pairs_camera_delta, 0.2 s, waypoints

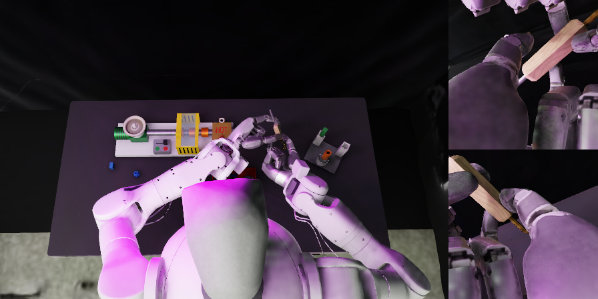R 177 -42 1126, -1 -99 15, 91 -7 -41, 13, tips -45 -83 197, -44 -102 196, -28 -77 98, -6 -78 91, 12 -85 82. L 168 -58 1101, 100 5 4, 2 -77 64, 31, tips -48 76 196, -47 116 196, -26 79 99, -6 81 93, 13 86 83. Camera 1262, 0 -35 -94

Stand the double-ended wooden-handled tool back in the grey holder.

R: position x=+0 y=+0 z=+0 grip=-13 index index_x=+0 index_y=+0 index_z=+0 little little_x=+0 little_y=+0 little_z=+0 | L: position x=-10 y=+0 z=+0 grip=+2 thumb thumb_x=+0 thumb_y=+0 thumb_z=+0 middle middle_x=+0 middle_y=+0 middle_z=+0 ring ring_x=+0 ring_y=+0 ring_z=+0 little little_x=+0 little_y=+0 little_z=+0
